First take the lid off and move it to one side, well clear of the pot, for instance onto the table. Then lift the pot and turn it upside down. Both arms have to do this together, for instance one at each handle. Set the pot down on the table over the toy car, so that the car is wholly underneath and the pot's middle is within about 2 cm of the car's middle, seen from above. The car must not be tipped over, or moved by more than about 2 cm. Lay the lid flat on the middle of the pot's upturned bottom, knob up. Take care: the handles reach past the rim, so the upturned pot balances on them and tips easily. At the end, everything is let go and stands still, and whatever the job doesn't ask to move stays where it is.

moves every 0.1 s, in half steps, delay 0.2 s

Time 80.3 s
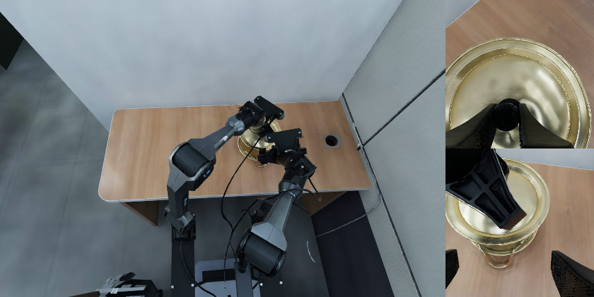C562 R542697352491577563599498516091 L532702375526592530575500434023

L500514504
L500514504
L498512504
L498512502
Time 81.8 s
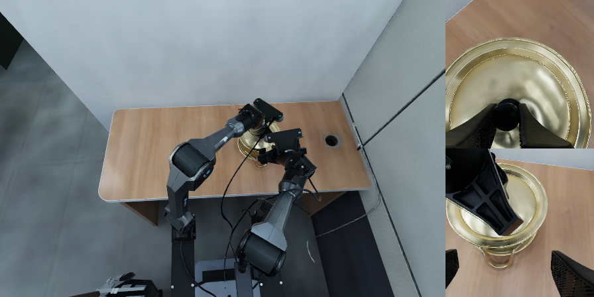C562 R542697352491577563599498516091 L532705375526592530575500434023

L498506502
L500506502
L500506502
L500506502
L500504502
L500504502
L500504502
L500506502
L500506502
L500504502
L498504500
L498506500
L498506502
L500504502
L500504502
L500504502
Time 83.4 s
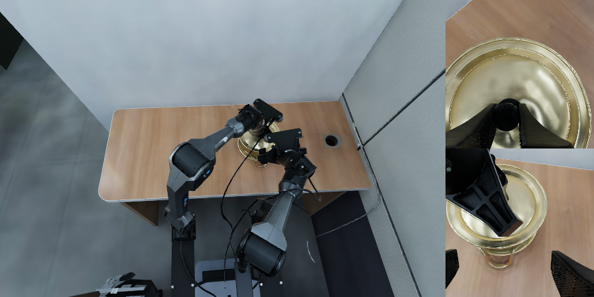C562 R542697352491577563599498516091 L532705375526592530575500434023

L498506502
L498508504
L498508504
L498508502
L498508502500500500526
L498508502500500500526
L498506500500500500521
L496508500
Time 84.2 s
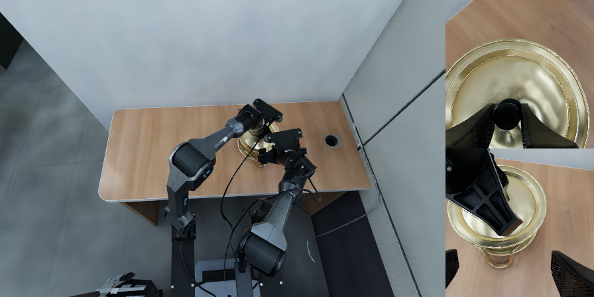C562 R542697352491577563599498516091 L532705375527591531575500434036

L496508500
L496506500
L496506500
L496502500498500500508
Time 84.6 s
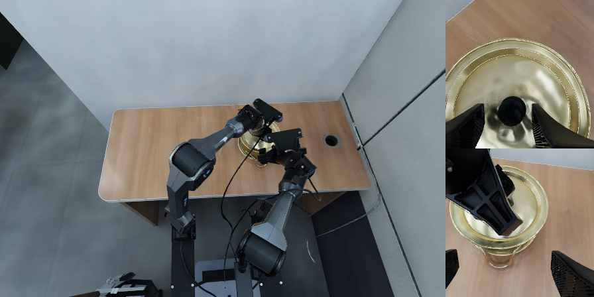C562 R542697352491577563599498516091 L532705375527591531575500434047

L498496500498500500508
L496478500
L496460498
L496440498
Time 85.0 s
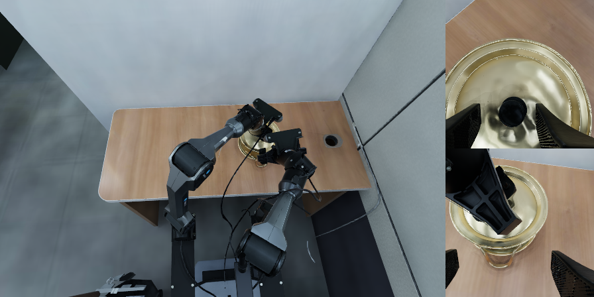C562 R542697352491577563599498516091 L532705376527591531575501434055

L496430496
L496432494
L494438492
L494462492
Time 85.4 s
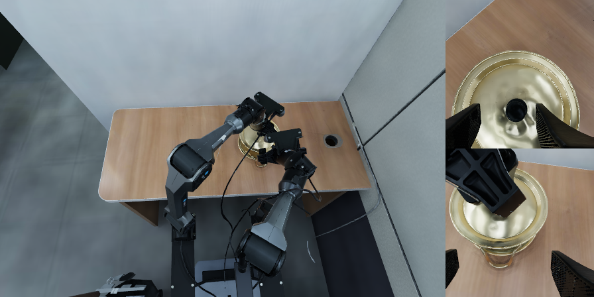C562 R542697352491577563599498516091 L532696376527591532575501434055

L496482492
L498494494
L498498494
L500498494
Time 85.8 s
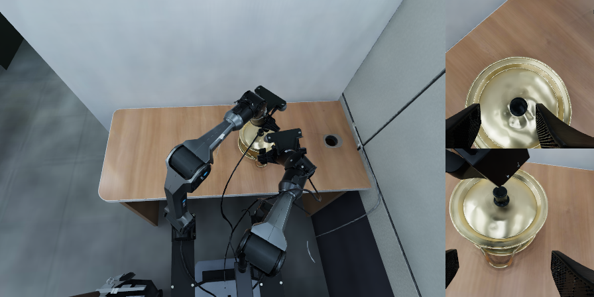C562 R542697352491577563599498516091 L531690376526591532575501434055

L498500494
L498500496
L498500496
L500500494
L500500494
L500500496
L498500496
L498500496
L498500494
L500500494
L500500494
L498500496
L498500496
L498500496
L500500494
L500500494
L500500496
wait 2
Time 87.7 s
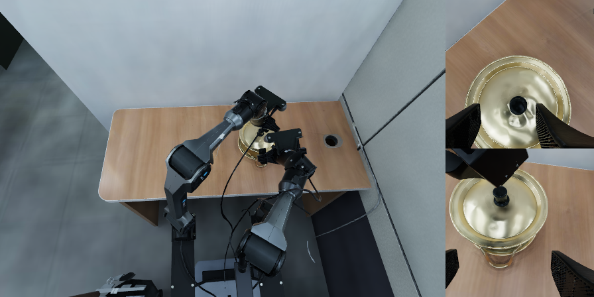C562 R542697352491577563599498516091 L531689376526591531575501434055

hold
hold
hold
hold
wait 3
